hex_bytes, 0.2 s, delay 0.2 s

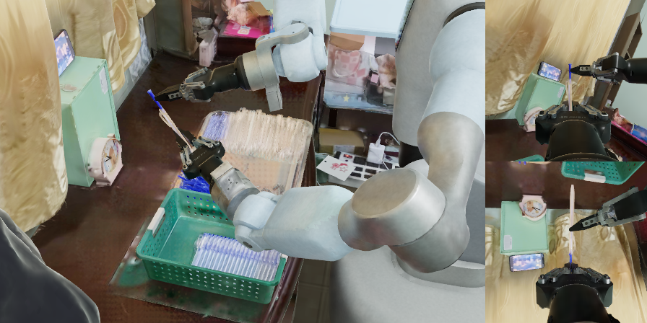R -170 641 982, -95 30 -2, -1 -10 -99, 3. L -132 714 966, -56 -4 83, 78 -38 51, 9. Camera 954, 0 63 77, 100 0 0

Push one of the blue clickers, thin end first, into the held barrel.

83A7FE7F47FF80A805FFF800800800800800800FFF
